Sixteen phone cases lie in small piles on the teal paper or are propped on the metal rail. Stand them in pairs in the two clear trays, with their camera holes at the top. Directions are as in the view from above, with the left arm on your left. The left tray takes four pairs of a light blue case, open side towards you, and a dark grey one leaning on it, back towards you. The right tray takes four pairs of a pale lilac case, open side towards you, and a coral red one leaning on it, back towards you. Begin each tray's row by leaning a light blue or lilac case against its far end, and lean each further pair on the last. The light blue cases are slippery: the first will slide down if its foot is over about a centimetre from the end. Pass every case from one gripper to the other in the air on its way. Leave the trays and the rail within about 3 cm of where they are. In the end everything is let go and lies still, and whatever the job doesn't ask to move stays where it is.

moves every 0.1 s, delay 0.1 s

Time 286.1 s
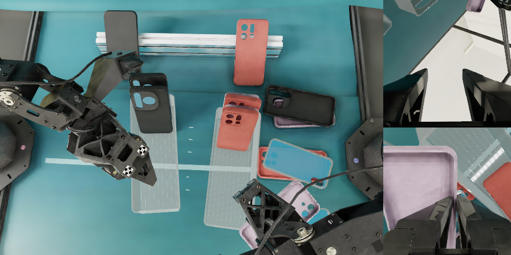C575 R532655251487596524433473570002 L481626265557574465562433460033

R468473493511480504498 L501497500
R468476492511481505498 L501497500
R468478493512481505498 L500497500
R468481493512481504498 L500497500
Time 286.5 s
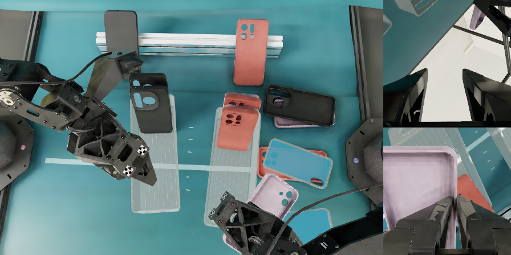C575 R522648252477592533420463547002 L481626265557574465562433460033

R469482493511481504498 L500497500
R468484493511481505498 L500498500
R468485493511480505498 L500497500
R468488492511480505498 L500497500
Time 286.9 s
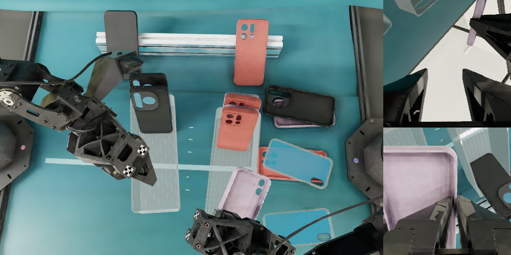C575 R512644252466586539413456521002 L481626265557574465562433460033

R468489491510480505498 L501497500
R469492492510481505498 L500498500
R471494492509483505498
R477494494507487505498 L500498500
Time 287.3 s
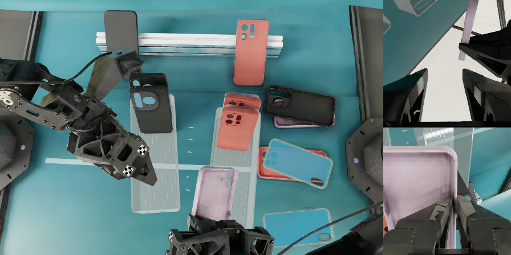C575 R502642252454579540412452493002 L481626265557574465562433460033

R481495496506490504498
R483496496505491504498 L500498500
R485497498504492503498 L500498500
R486497498503493503498
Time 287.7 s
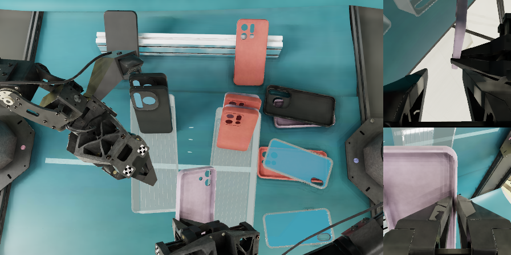C575 R496642251446575538416451478002 L481626265557574465562433460033

R488498499503494502498
R489499500504495502498 L500498500
R488500501504495502498
R490501501503496502498
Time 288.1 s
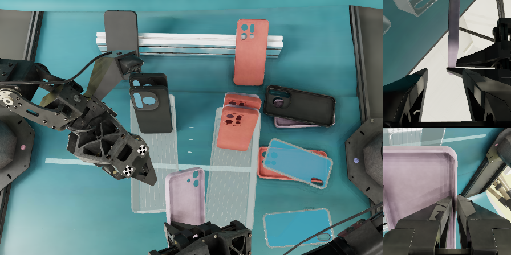C575 R493642251442573537419450470002 L481626265557574465562433460033

R493500502
R495499503
R497499503
R497499503
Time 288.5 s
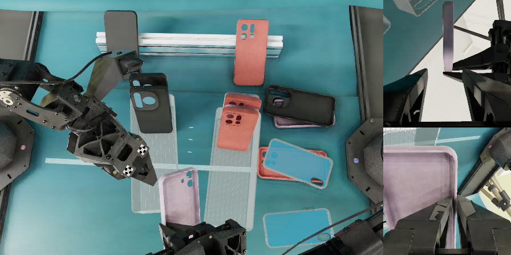C575 R491643251440571536420450467002 L481625265557574465562433460033

R497499503
R498499502
R498498502
R498499502
R497499502
R497499503
R498498502
R498499502
R498499501
R498499501
R499499502
R498498502
R498499501
R498499502
R498499502
R498499501
R498499502
R498499502
R498499502
hold
R498499502
R498499502 L503503498
R499498501 L506506497
L509510495500500499500
L512515493
R499498501 L510516494
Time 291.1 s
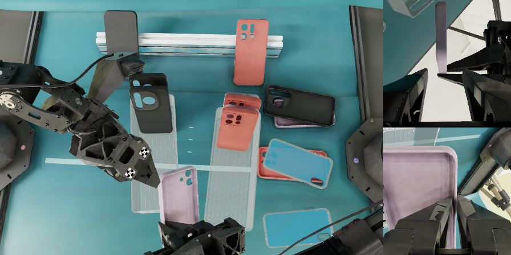C575 R490643251440571536420450466002 L483625264559573465561431460033

L508517495
L507516496
L506516497
L505515497
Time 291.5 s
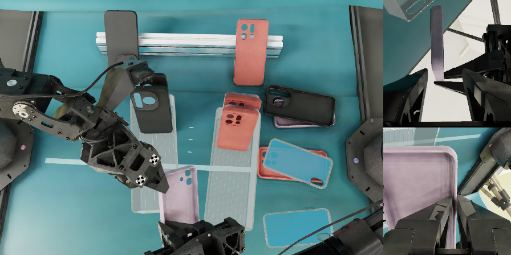C575 R490643251440571536420450467002 L486628263560572465560431460033

L505515497
L505515496
L503513497
L501511498
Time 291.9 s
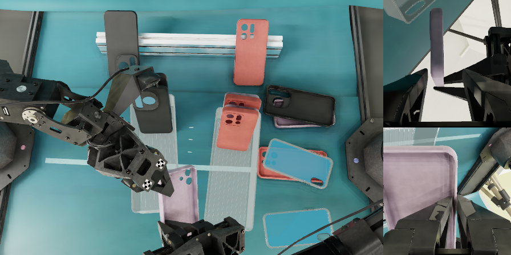C575 R490643251440571537420450466002 L487630262559572465560431460033

L501510499501501502466
L500509500501501502466
L501508500500500501480
L501507500500500501489
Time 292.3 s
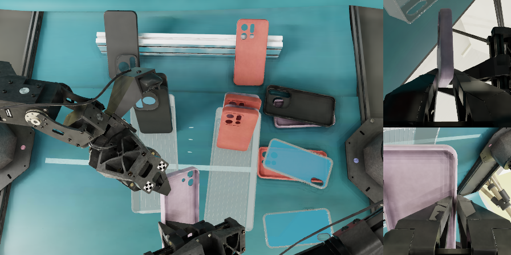C575 R490643251440571537420450466002 L487631261559573465560431459012

L500507499500500501489
L501508500500500501489
L501507500
L500507500
L501507500
L501507500
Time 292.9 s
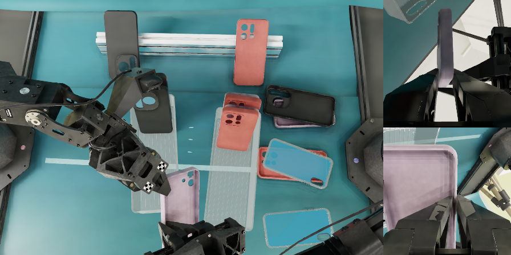C575 R490643251440571536420450466002 L487631261559573464560431459012

L501507500
L501507501
L500507500
L501506500
L500506501
L500506501
L501507501
L500506501
L501506501
L500506501
L500506501
R500499500500500500528 L501506501
R499500500500500500528 L500506501
R500501500500500499519 L500506500
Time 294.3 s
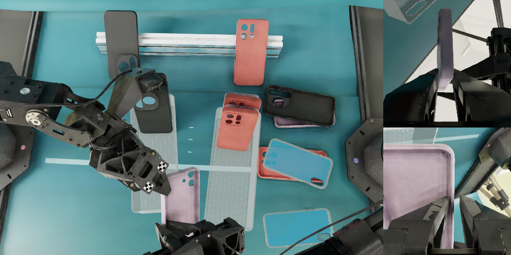C575 R490642251439571536421449466018 L487631261559572465559431459012

R503504499 L499506499
R503504499 L500507500
R503504499 L500505500
R503503499 L499506500
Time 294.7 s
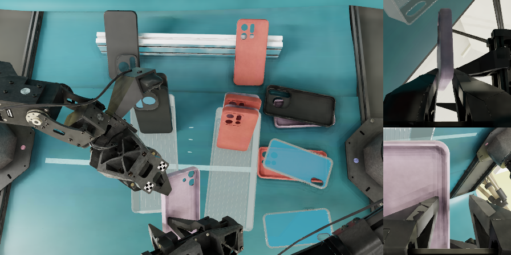C575 R490642251439570536421449465028 L488631261559572465559431459012

R503504498 L499506500
R503504498 L500505500
R506500497 L500507499
R509497495 L499506500
R517489491 L500506500
R525482486499499498500 L499506500
R534487486498494496500 L501507502502501501490
R540497488497490492500 L503508504505503501490
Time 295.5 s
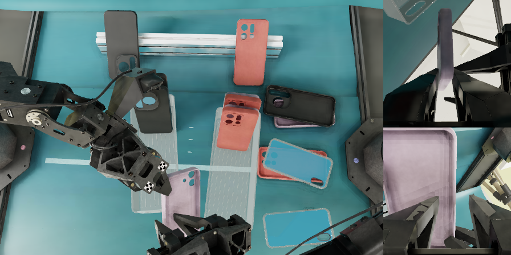C575 R493638252441571538420451466028 L488631261559572464559431459012

R543512497498487489500 L507509507509506499490
R543521502498486487500 L511508510511508497490
R537523503498488489500 L511505509510507497490
R536524505498489488500 L512505513511507497490
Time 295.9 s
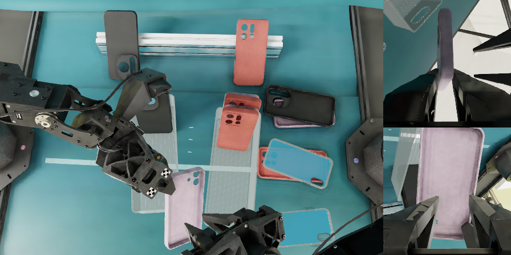C575 R505639253443577529421459455028 L489633262558574467553434447012

R538526508498488487500 L513505515512508496490
R535525506498490488500 L512504515511507496490
R536526505498490488500 L513504515511507496490
R539529506499488487500 L514505516513508495490
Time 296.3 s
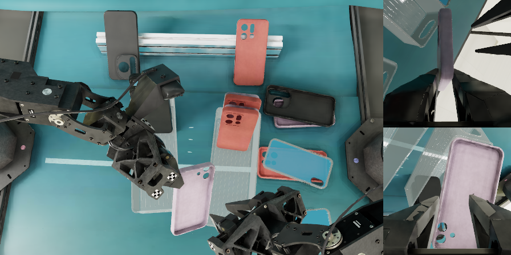C575 R514644258449584521423467445028 L492635264559575470544440433012

R536527505499489488500 L513505515512507496490
R536526506498489487500 L513504515512507496490
R538529507498488486500 L514504516512507495490
R535526506498490487500 L513504515511506496490
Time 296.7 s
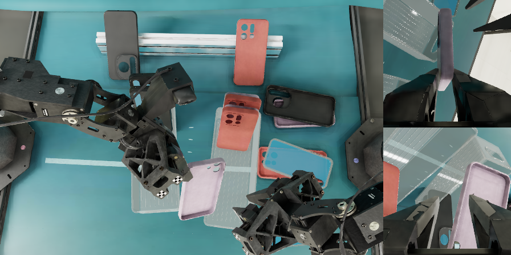C575 R523650263457589514428476435028 L496637267560576475532448421012

R536527506498490487500 L513502516511507495490
R540529507499489486500 L514503515513508495490
R536528506499490487500 L513504515511507496490
R537528506499490486500 L513503515511507496490
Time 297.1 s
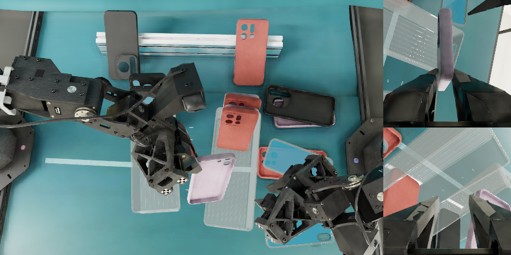C575 R533656268466594508435483426028 L500638270562576479520459411012

R540529506498488485500 L514503516512507495490
R537527506498490486500 L513502517511506495490
R538529506498490485500 L513503516511507495490
R540530507499489485500 L514502516512507495490
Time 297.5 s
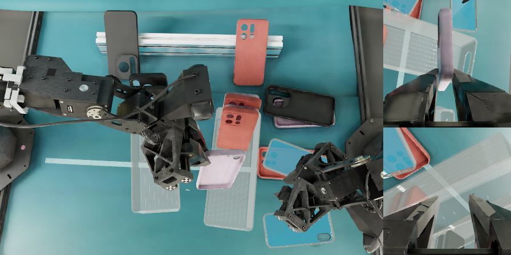C575 R541662272476597504444490418028 L503640273564575482507471405012

R538528506499490486500 L513503516511506495490
R535525504499491486500 L511502514510505496490
R532523503499492487500 L510501513508505496490
R529521502499494488500 L509500512507504497490
